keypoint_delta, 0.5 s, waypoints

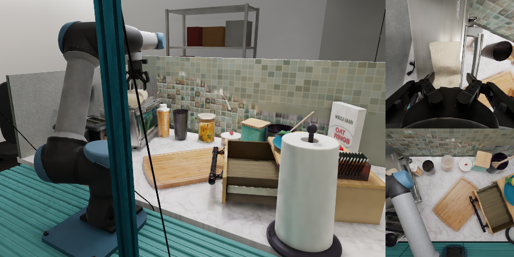R -307 229 1446, 0 100 0, 99 0 -16, 85. Camera 527, 0 30 95, 100 0 0

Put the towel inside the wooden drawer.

R498525498496501500505501501
